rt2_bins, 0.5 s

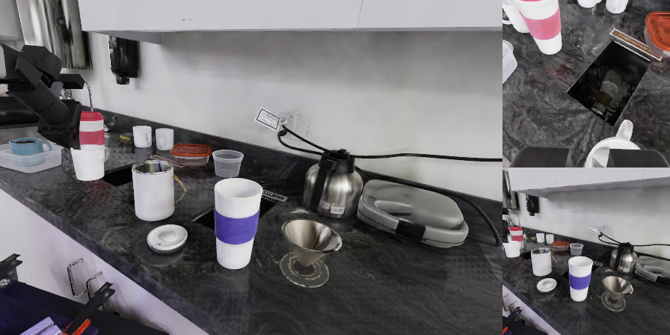R 336 213 135, 62 37 -69, 56 -82 7, 6. Camera 20 -492 348, 83 45 -34, 50 -86 8

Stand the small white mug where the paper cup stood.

0 92 156 115 127 128 143 255
